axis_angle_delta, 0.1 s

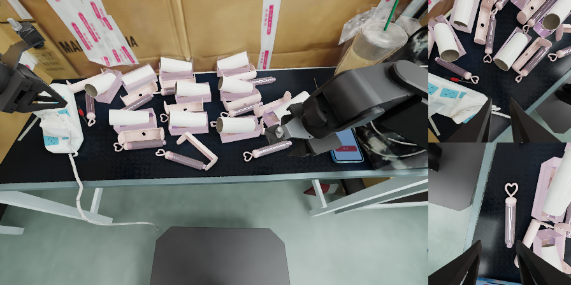R 423 -137 108, 7 21 -98, 93 33 14, 42. L 479 356 181, 33 -27 -90, -64 -77 0, 22. Base. Camera 217 24 484, 48 1 -88, 2 -100 0

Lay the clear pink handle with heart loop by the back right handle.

right position: 0.0 0.0 0.0; rotation: 0.87 0.47 -0.16 0.1; gripper: 4.1
left position: 0.0 0.0 0.0; rotation: -0.93 0.16 -0.33 0.1; gripper: 2.1
base: 1.0 -0.1 0.0
